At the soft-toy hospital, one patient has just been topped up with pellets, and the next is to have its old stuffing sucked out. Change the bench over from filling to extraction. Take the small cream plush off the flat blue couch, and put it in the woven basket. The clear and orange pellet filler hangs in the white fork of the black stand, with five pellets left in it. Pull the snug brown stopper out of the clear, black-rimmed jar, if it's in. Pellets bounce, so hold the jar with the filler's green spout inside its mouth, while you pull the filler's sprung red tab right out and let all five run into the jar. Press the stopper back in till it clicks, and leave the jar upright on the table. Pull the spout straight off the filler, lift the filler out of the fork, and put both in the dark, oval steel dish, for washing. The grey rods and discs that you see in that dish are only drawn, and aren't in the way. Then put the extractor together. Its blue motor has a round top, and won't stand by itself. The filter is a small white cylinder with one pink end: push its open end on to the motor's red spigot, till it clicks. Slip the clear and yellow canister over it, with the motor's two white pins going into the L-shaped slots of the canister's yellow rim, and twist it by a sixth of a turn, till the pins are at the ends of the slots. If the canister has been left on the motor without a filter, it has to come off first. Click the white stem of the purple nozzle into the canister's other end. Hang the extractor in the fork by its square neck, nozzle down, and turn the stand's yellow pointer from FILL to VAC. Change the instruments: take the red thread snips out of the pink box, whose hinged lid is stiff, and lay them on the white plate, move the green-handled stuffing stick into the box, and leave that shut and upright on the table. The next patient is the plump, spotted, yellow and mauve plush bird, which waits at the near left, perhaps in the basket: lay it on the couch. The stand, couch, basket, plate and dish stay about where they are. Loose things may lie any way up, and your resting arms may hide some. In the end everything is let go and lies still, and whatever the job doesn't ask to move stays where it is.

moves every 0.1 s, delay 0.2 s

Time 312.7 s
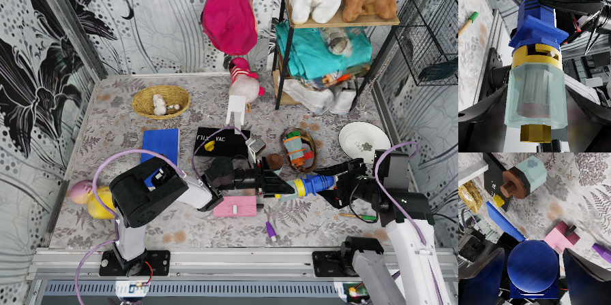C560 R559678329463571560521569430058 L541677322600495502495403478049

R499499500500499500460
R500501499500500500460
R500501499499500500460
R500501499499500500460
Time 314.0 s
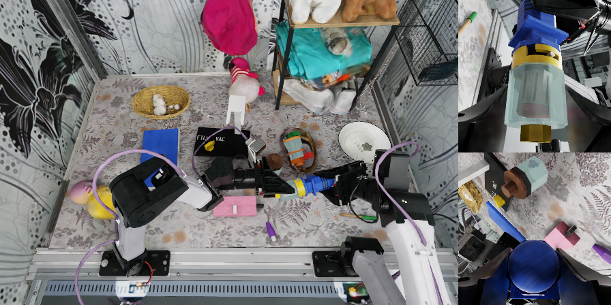C560 R559678329464571560522570431042 L541676321600494502495403478049

R498504500506498502490 L500504501495500499490
R499507500505498503490 L500507501494500500490
R499508500505498503490 L500508501494501500490
R499508500504498503490 L500508501494501500490
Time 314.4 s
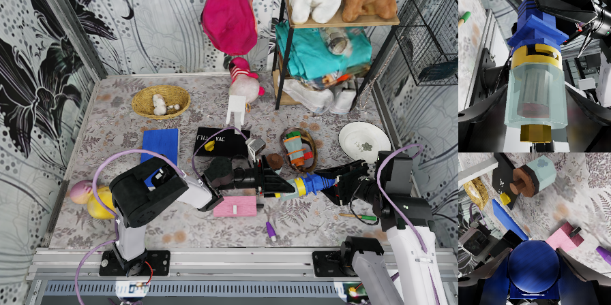C560 R559675329463566565522575437042 L541675321600492502493402482049

R499509500504499503490 L500509501493501500490
R499508500504499503490 L501508500493501500490
R499508500505499503490 L501509500493501500490
R499508501505498503490 L501508500494501500490
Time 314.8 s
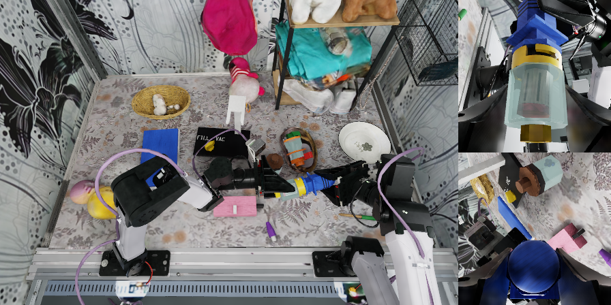C560 R559675329461562568521578441042 L541675321600491502492401486049

R498508501505498502490 L501508501494500499490
R498507501505498502490 L501508501493500499490
R498504502507498502490 L501506501492500499490
R498503502506498502490 L500505502492500499490
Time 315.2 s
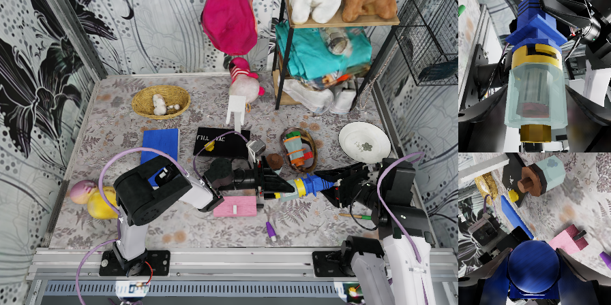C560 R559676329460559570520580444042 L541676321600491501491401488049

R498503503505498503490 L500503503492500499490
R498502504504498502490 L500503503492499499490
R498502504504498502490 L501502503492499499490
R498501504504498502490 L501502502492499499490
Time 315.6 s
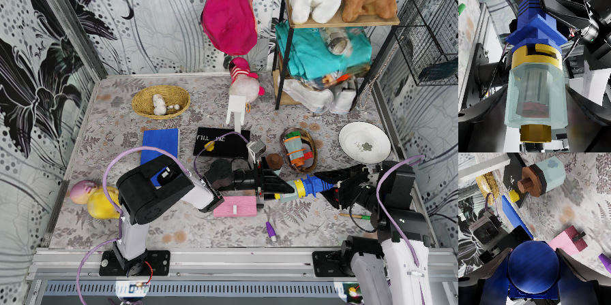C560 R559677328460558571520581445042 L541676321600491500491401488049

R498501504504498502490 L500502503492499499490
R498501504504498502490 L500502503492499499490
R498501504504498502490 L500502504492499499490
R498501504504498502490 L500502503492499499490
R498501504504498502490 L500502503492499499490
R498499503504498501490 L500500502493499499490
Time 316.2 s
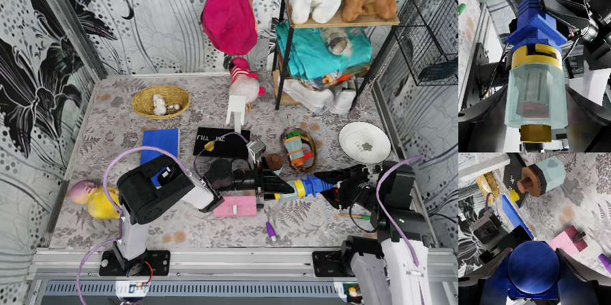C560 R559677328460558571520581445042 L541677321600491500491401489049

R499497502503499501490 L500499503493499499490
R499496502503499500490 L500498502492499499490
R499496502503499500490 L500498502492499499490
R499496502503499500490 L500498502492499499490
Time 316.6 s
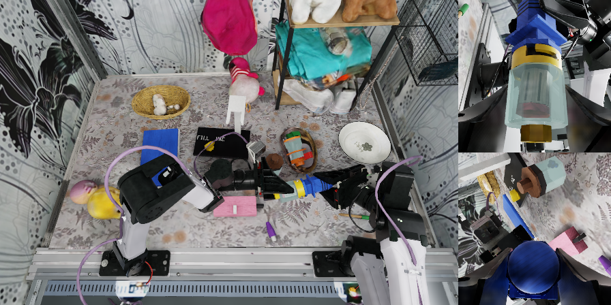C560 R559678329459557571519582446042 L541677321600491501492401488049

R499497502503499500490 L500498502492499499490
R499497502503499500490 L500499502492499499490
R499496502503499500490 L500499502492499499490
R499497502503499500490 L500498502493500499490
R499496502503499500490 L500498502493500499490
R518492505503509500490 L500499501496500499536
R537487508503519500490 L500500500499500500536
R557481512502530499490 L500501500499500500533
R563478511500533500490 L500509500501500503500
R552476506499528501490 L500513500500499505500
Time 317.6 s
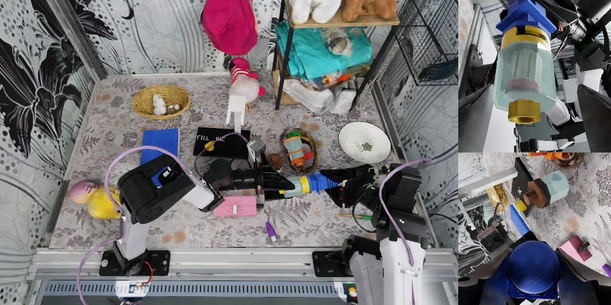C560 R569677332473555579510584446042 L541674321599487501487401491084

R543478504498523502490 L500515501500499505500
R523486501498514502490 L501515501501499505500
R509491499497507502490 L501515501501499505500
R502493498498504502490 L487518500501499506500
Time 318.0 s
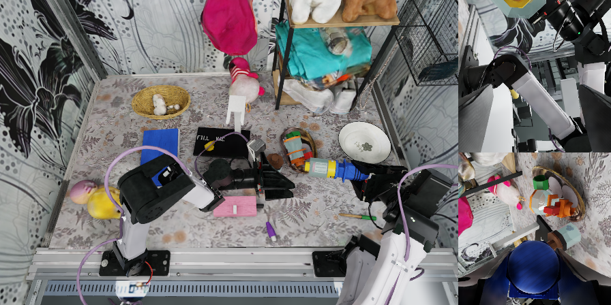C560 R584672335494553584497584446042 L541673321599486500486401491084

R501492498498503502490 L473520500501499506500
R500492498498503502490 L463523498507500510500
R500492498498503502490 L457527496513500515500
R500492498498503502490 L466526493521501519500
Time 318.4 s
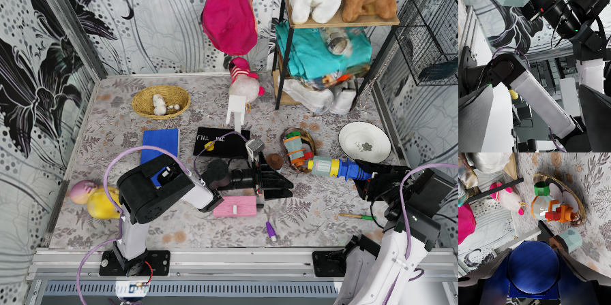C560 R586672335496554584496584446042 L537673321599486501486401490084

R500492498498503502490 L477529488526502523500
R500492498498503503490 L487539487527503528500
R500493498498502502490 L490551488526502532500
R499497498498501502490 L492558489525504534500
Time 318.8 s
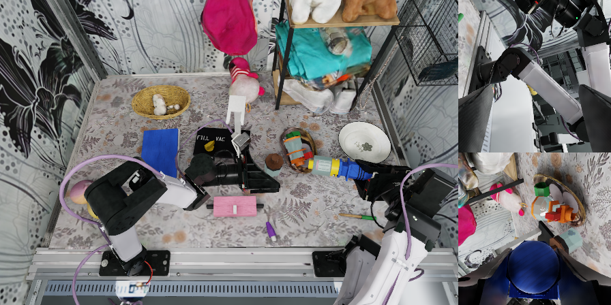C560 R586670335498554584495584446042 L530667321600491501492407465084

R499501498498501502490 L493557490526507534500
R499501498 L494551489529511533500
L493548489530513532500
L490547487532517533500
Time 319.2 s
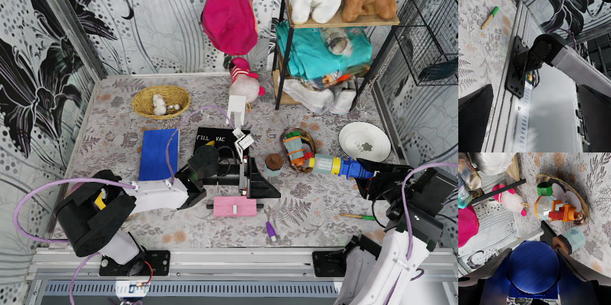C560 R586670335498554584495584446042 L530671319600509499507417445084

L487548485533520533500
L484548484534525534505
L481548483534529533505
L479547482533533533505
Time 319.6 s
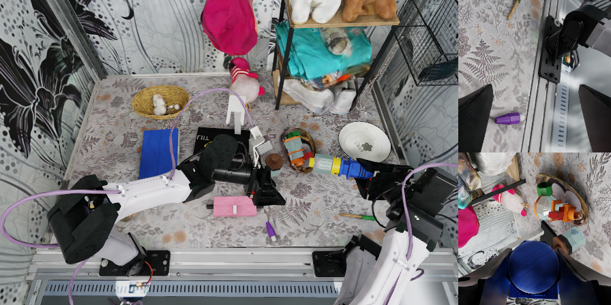C560 R586670335498555584494583445042 L533673318594533494513445417085

L477551482531536533500
L475555481529539533500
L472555480526542532500
L470550480524545530500
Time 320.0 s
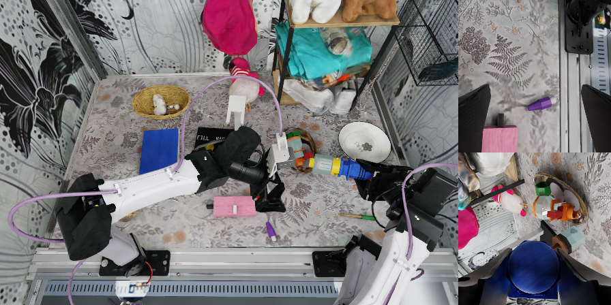C560 R586670334498555583493583445042 L534674316583553486496479402089

L470545480522548528500
L469542479519550525500
L468540477516552524500
L466538476512554523500
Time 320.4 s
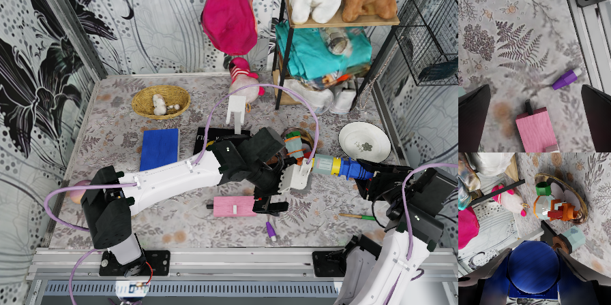C560 R586670334498555583493583445042 L535679314566571476462504408089

L466535476509555522500
L466535475505555520500
L464536473502555519500
L465545469498543518500
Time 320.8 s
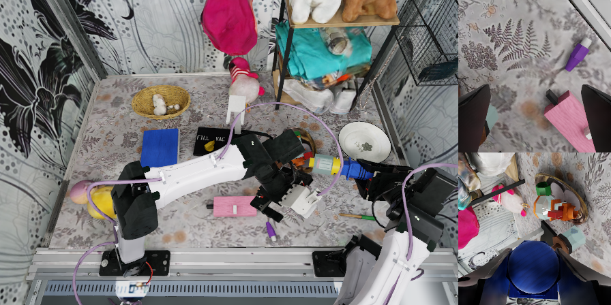C560 R586670334498555583493583445042 L536683313547582467430513430089

L467551467495532517500
L467543470493520515500
L468535475492513515500
L468530481492509515500
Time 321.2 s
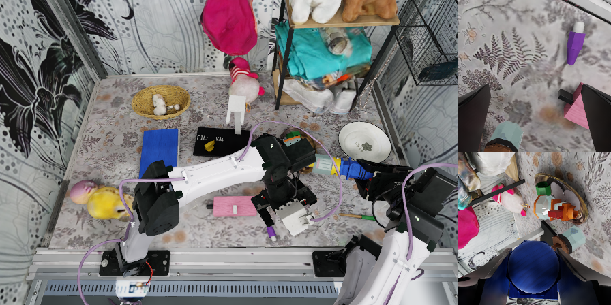C560 R586670334498555583493583445042 L536690308530587460409514461089

L470526484492507514500
L470526484492506514500
L470526484492506515500
L469526483492506515500
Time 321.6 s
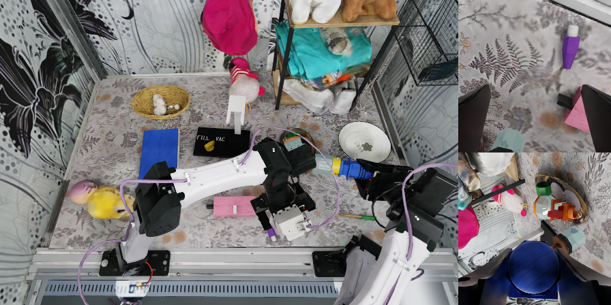C560 R586670334498555583493583445042 L535691308529587460408514464089

L469526483491506515500
L469526483491505515500
L469526482491505515500
L469526483491505515500
L469526483491505515500
L468526482491505515500
L500500500500500500500
hold
L497501498
L489503493497502504500
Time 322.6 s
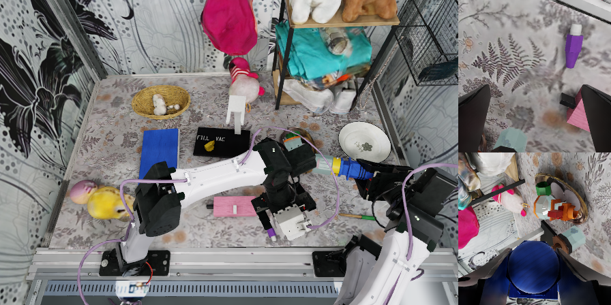C560 R586670334498555583493583445042 L538690310533587463409519463089

L483506490496503507500
L480507488495503508500
L479507488495503509500
L479507487495504509500
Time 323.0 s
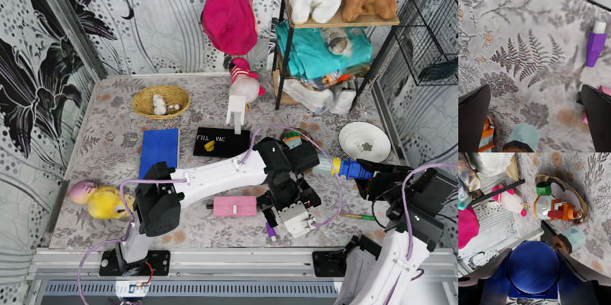C560 R586670334498555583493583445042 L540690311536587465410523462089

L478507487495504509500
L478507487494504509500
L478507487494504509500
L478507487494504509500
L479507486494504509500
L479507486494504509500
L461508480490506516500
L443509474485508523500
L434510471483509528500
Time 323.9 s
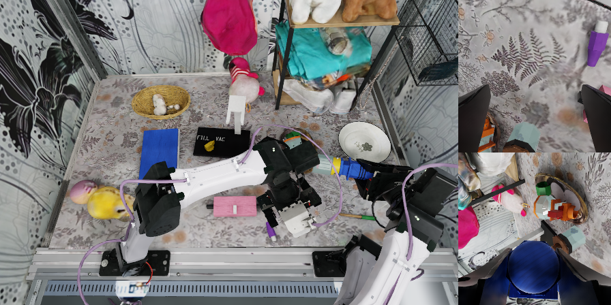C560 R586670334498555583493583445042 L541689311537587466410523462089

R500499500 L429510468481510529500
L442522467482510525500
L453535466484509520500
L463534469486508516500
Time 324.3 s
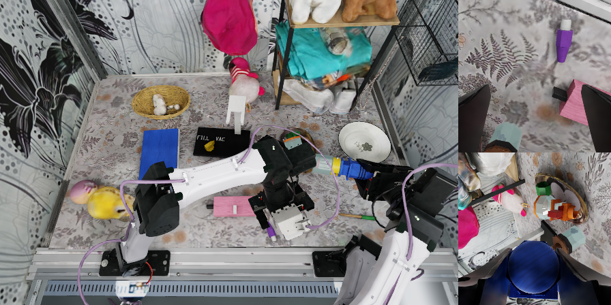C560 R586670334498555583493583445042 L532689308524589461407510465089

L465531472486507515500
L471519476488506513500
L474515477488506512500
L472515477488505512500
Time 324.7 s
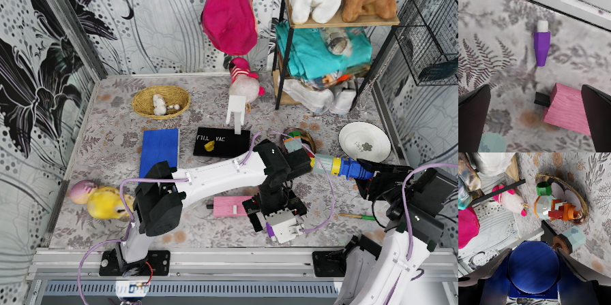C560 R586669334498555584493583445042 L528694306519589458406504467089

L472515477488505512500
L472515477488505512500
L472515476488505513500
L471516476488505513500
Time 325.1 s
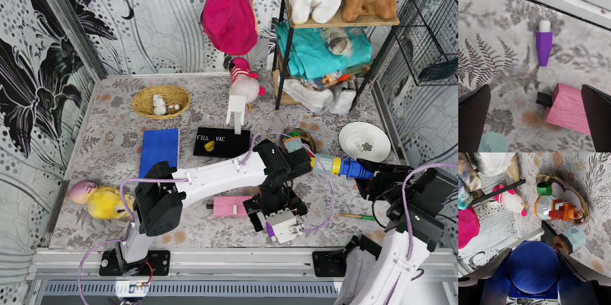C560 R586669334498555584493583445042 L529694307519589458406505467089

L472514477488505513500
L472514479489504513500
L472514480489504513500
L472514480489504513500
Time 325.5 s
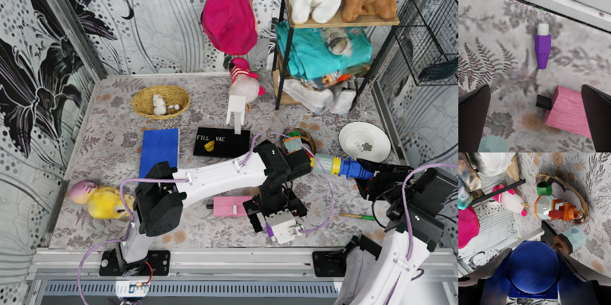C560 R586669334498555584493583445042 L528694306519588457405504468089

L472514480489504513500
L472514480489503513500
L472514480489503514500
L471514480489503514500
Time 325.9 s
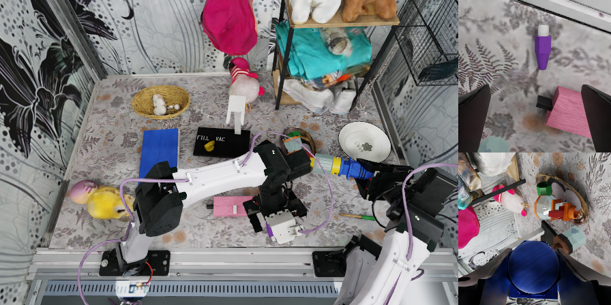C560 R586669334498555584493583445042 L529694305519588456405505469089

L472514481490503514500
L472514481490503513500
L472514481490503513500
L472514481490503513500
L472513481490503513500
L473513481490503513500
L474511483491503513500
L477509484491503511500
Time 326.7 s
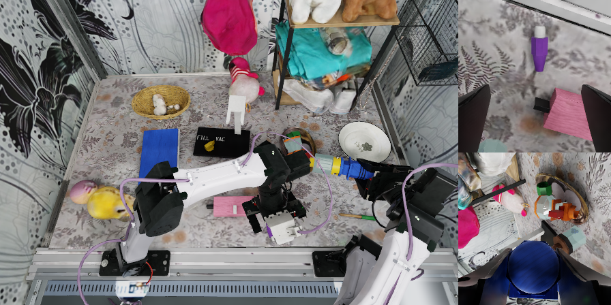C560 R586669334498555584493583445042 L527695305517588455405502469089

L478508485492502511500
L479507485492502510500
L478507486492502510500
L478507486492502510500
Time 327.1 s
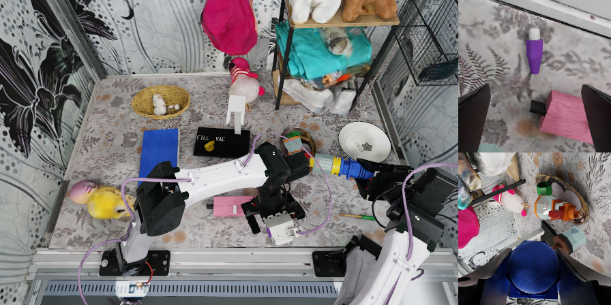C560 R586669334498555583493583445042 L527696304516587454405501470089

L478507486492502510500
L478507486493502511500
L478507486493502511500
L479507487493501510500
L481506488494501509500
L482505488494501509500
L483504489494501508500
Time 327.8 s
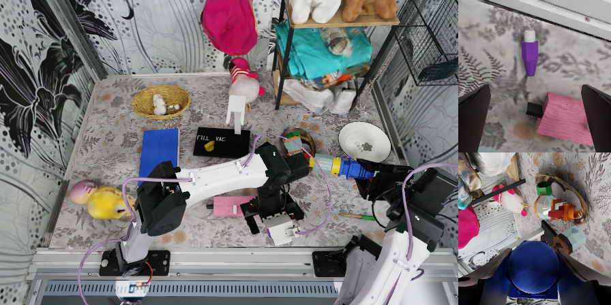C560 R586669334498555583493583445042 L526696303514587453405499470089

L484504489495501508500
L484504490495501508500
L483504490495501508500
L483504490495501508500
L485517485495502508460
L486527481495502508460
L487528481495502508469
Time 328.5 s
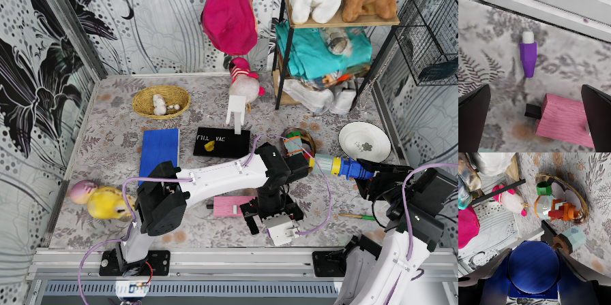C560 R586669334498555583493583445042 L525697303514587452405498470079

L491526482496501506500
L494523486497500505500
L493522487497499505500
L492520487497499506500
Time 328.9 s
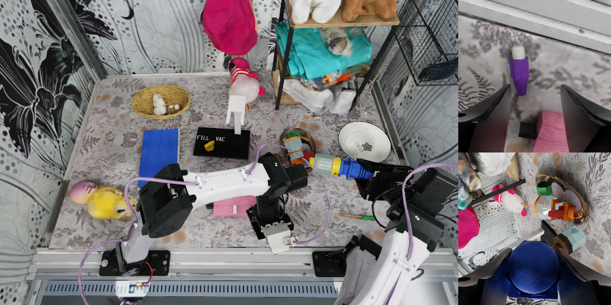C560 R586669334498555583493583445042 L525704299511586451404496473048

L491518488497499506500
L490516489497499506500
L489515490497499507500
L488514490496499507500
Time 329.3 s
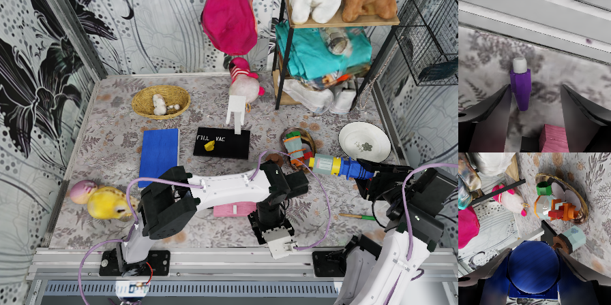C560 R586669334498555583493583445042 L526708297511587451404497473048

L488515489496499507500
L486514489496499507500
L486512490496499507500
L487508491496499507500
